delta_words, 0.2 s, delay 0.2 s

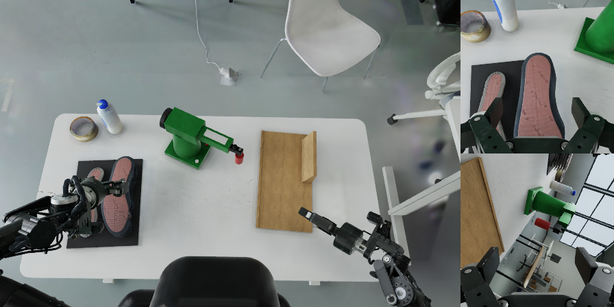R 234 986 242, -74 33 59, -44 -89 -5, 87. L -345 991 340, 5 82 57, 100 -1 -7, 87. Camera 1179, 2 92 40, 100 -2 0

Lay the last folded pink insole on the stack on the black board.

done
